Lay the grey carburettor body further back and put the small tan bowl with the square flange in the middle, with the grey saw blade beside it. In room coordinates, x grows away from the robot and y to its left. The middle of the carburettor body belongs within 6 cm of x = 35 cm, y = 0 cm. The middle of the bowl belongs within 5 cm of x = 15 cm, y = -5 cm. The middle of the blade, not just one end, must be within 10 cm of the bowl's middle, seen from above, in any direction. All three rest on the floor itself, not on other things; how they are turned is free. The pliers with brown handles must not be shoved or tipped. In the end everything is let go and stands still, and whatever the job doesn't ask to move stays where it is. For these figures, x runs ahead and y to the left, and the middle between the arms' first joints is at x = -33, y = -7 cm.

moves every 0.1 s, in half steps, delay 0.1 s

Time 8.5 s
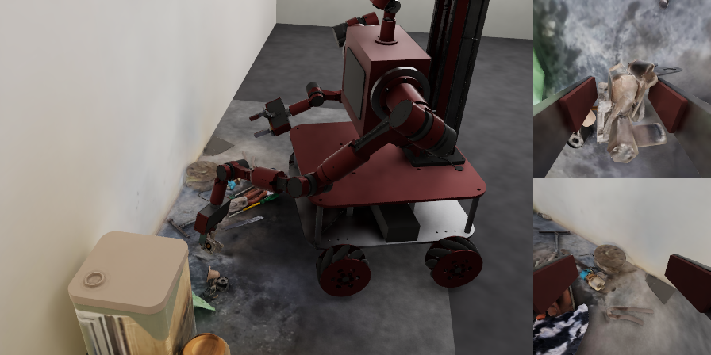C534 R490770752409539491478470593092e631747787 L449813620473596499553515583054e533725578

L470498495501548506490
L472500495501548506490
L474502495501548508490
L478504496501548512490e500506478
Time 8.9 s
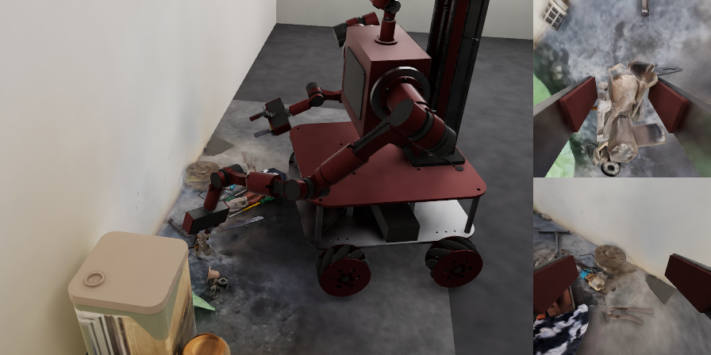C534 R490770752409539491478470593092e631747787 L442813619470594513583519553054e531724572

L480506496499548512490
L480524496499538512490
L476534496501530514490
L488534499501524514490
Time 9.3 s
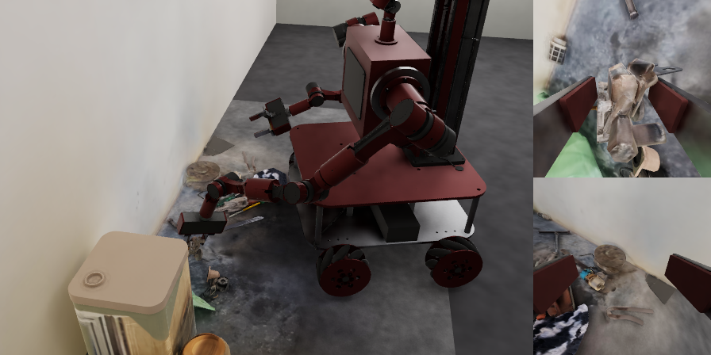C534 R490770752409539491478470593092e631747787 L438819618465591521592529527054e531724569

L496530502500518516490
L500520500499510508490
L502506500
hold
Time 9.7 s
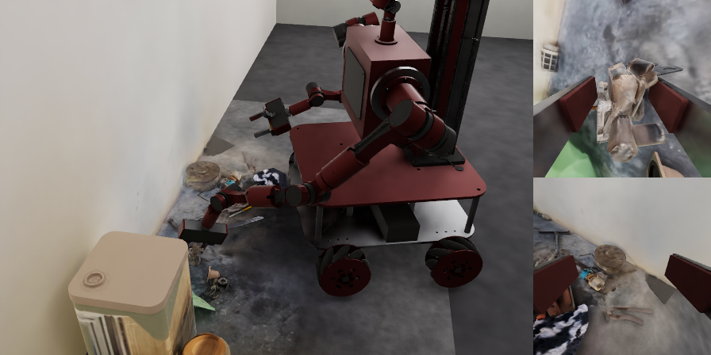C534 R490770752409539491478470593092e631747787 L438822618463590523592533521055e531725569

hold
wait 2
L500502500
L500506500
L500506500
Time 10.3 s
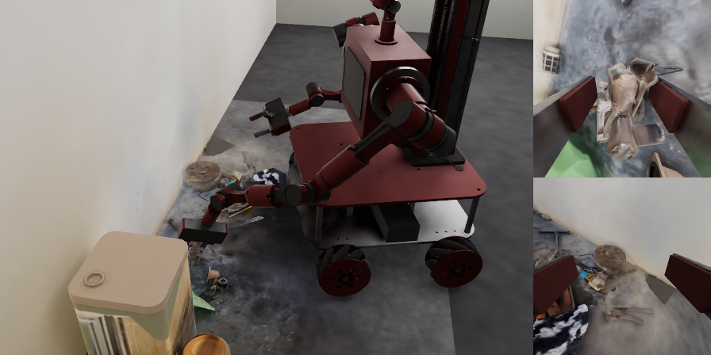C534 R490770752409539491478470593092e631747787 L438823618462590523592533521055e531725570

L498504500
L500506500
L500500500
L500500500
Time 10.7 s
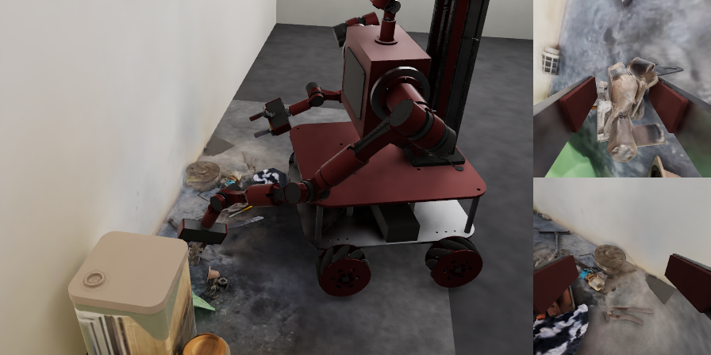C534 R490770752409539491478470593092e631747787 L438823618462590524592533521055e531724571

hold
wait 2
L500500500500500500536
L500500500500500500536
L500500500500500500523
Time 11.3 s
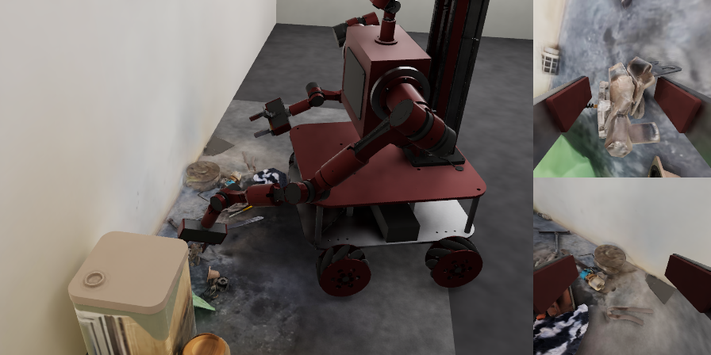C534 R490770752409539491478470593092e631747787 L438823618462589524592533521090e531725570

hold
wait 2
L506480497496500498500
L513458491493502493500
L530452467485506486492
